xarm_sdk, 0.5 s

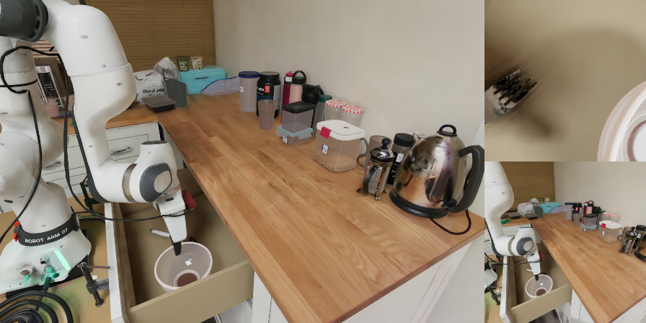R 290 -123 -134, 0 -18 -98, -3 -98 18, 9. Camera 184 -720 484, 43 77 -48, 87 -49 0
arm.set_servo_cartesian([289.7, -123.5, -134.5, 169.8, -0.5, -1.9])
arm.set_gripper_position(95)

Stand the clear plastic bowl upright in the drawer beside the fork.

arm.set_servo_cartesian([289.5, -123.0, -136.0, 170.1, -0.3, -2.1])
arm.set_gripper_position(422)
